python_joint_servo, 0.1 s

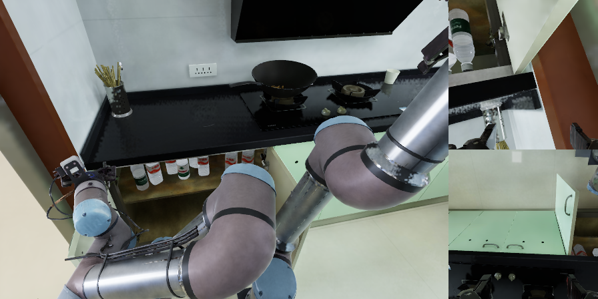R joints -21 -75 -1 -10 -60 -109, 151 -542 414, 49 -12 -86, 6 99 -11, 88. L joints -21 -56 -154 11 41 30, 420 337 56, 93 30 -20, -25 94 25, 87. Camera -252 13 583, 77 -16 -61, -20 -98 0
right.servo_j([-0.362, -1.308, -0.020, -0.176, -1.053, -1.903])
right.gripper.move(0.088)
left.servo_j([-0.363, -0.975, -2.689, 0.199, 0.708, 0.517])
left.gripper.move(0.087)

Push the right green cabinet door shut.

left.servo_j([-0.229, -0.879, -2.686, 0.108, 0.623, 0.567])
